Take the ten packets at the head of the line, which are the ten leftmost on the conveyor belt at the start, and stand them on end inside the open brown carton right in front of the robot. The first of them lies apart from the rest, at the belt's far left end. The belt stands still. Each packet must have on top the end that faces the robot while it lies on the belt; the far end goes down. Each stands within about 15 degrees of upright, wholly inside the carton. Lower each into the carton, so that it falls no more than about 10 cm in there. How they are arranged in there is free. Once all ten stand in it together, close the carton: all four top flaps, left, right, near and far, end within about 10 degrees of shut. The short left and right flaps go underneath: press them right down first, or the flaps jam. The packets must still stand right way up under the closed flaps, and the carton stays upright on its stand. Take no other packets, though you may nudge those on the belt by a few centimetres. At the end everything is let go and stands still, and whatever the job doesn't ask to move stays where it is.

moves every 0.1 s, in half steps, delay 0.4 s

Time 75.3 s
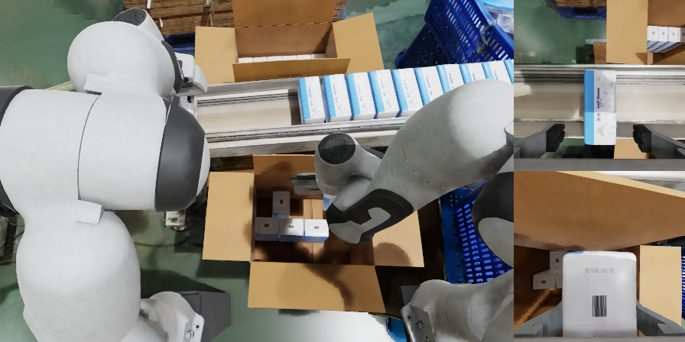C569 R544723316516599499599484497049e570573277 L438700375505600499600495504077e457577285

R507558513 L501518510
R505558512 L501518510
R501558508 L501518508
R500560504 L503518508
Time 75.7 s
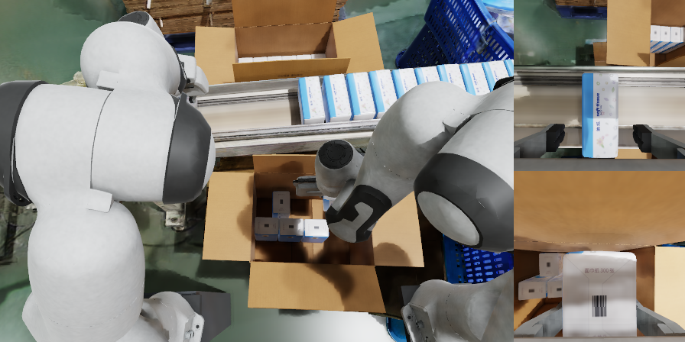C569 R547737319516599499599484497049e561584286 L438704378505600499600495505077e458580288

R500560502 L502520506
R498560500 L502520506
R498560502 L502520504
R496560500 L502520504
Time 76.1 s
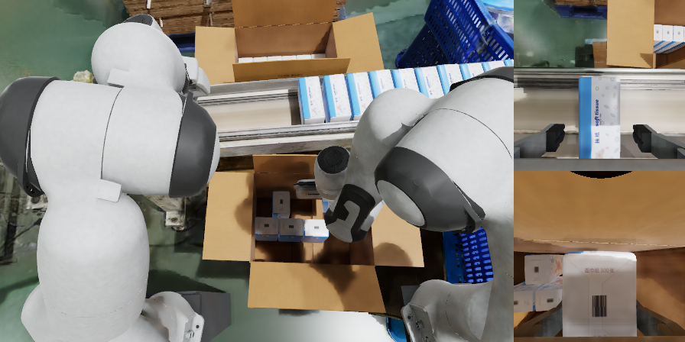C569 R548749320516599499599484497049e555595292 L438707379505600499600495505077e459583291

R498560502 L502520502
R498560500 L500520502
R498560502 L500516502
R498560502 L500512502
